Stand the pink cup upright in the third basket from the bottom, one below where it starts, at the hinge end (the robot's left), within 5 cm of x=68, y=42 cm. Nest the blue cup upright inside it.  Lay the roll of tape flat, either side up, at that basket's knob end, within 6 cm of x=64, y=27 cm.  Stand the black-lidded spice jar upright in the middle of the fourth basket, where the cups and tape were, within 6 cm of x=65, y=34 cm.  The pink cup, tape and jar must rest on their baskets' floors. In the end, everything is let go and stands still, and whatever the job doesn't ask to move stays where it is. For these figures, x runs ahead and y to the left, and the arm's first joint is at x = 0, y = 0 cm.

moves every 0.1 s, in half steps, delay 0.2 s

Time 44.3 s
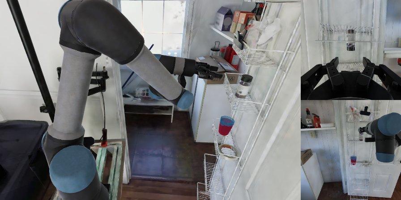C533 R576570419599513495505500600070

done
